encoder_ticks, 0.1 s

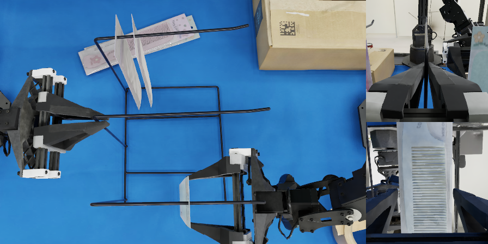R joints 28 3 39 -125 31 -32, -154 -13 189, -2 95 -33, -100 -2 0, 61. L joints -20 -17 70 -25 -68 14, -49 122 260, 4 -98 17, -100 -4 0, 2. Camera -150 5 680, 23 0 -97, 1 -100 0
2368,2077,2489,623,2399,1687,61,1822,1852,2850,1763,1279,2204,2

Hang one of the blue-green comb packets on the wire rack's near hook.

2333,2130,2411,592,2368,1687,48,1822,1852,2850,1763,1279,2204,0
